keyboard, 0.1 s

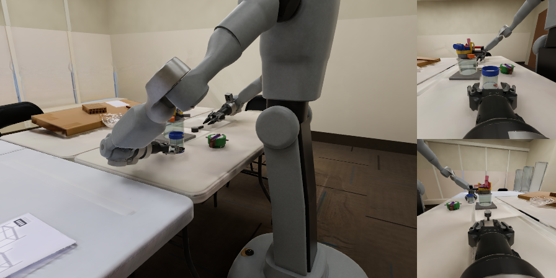R -11 342 1430, -63 25 -73, -76 -1 65, 31. L -136 351 1049, 51 26 82, 85 1 -53, 80. Camera 371, 0 29 96, 100 0 0

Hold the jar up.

L> d1 w1
